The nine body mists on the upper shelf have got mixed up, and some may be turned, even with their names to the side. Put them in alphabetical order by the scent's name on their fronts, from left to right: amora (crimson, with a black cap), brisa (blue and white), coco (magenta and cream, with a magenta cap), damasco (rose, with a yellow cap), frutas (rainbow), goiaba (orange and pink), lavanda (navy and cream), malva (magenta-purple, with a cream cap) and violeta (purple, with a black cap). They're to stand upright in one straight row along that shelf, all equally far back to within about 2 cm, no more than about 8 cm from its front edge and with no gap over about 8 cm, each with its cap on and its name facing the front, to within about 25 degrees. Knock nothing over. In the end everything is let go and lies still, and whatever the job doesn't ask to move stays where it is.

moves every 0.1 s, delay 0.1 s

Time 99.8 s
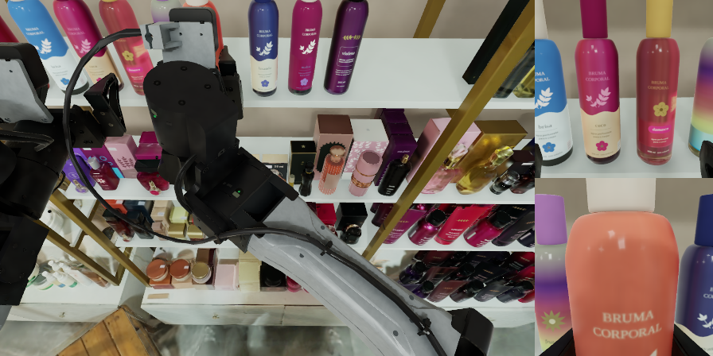C553 R478546341502488599600497498045 L433552333501488599600498499098

L500497499
L500497499
L500497499
L500497499
L500497500
R502499512 L500498499
R504500526
R504500533
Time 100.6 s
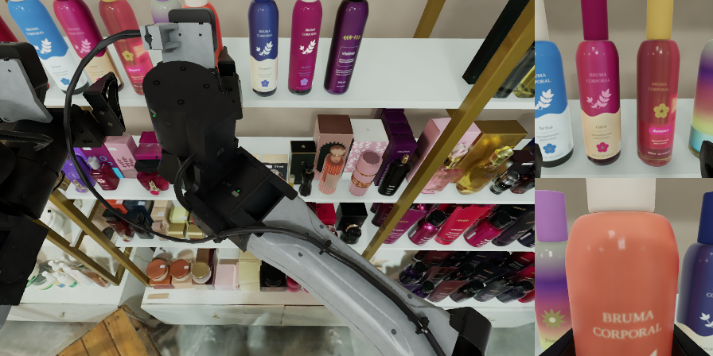C553 R478546342502488599600497498045 L433552333501487599600498499098

R503502534
R498504528
R496503522500497501490
R496505518500497502490
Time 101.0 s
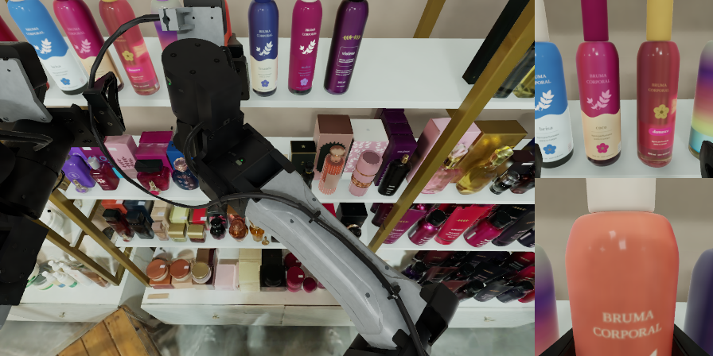C553 R479548354503488599600495496045 L433552333501487599600498499098

R498507517501498502490
R500508514501498502490
R500508512501499503490
R500509507502499504490
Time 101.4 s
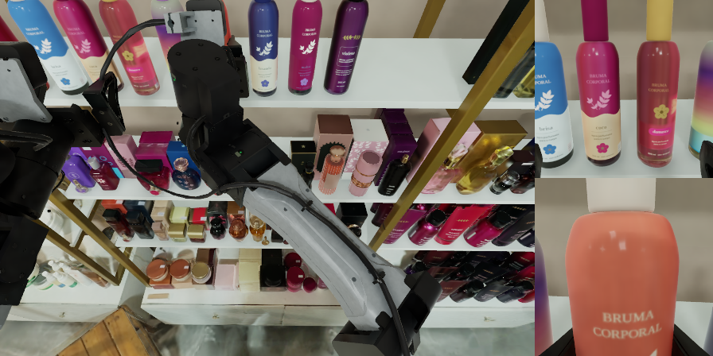C553 R479551358502489599600493498045 L433552333501487599600498499098

R499513504502499504490
R499512503501499503490
R500510501
R500510501
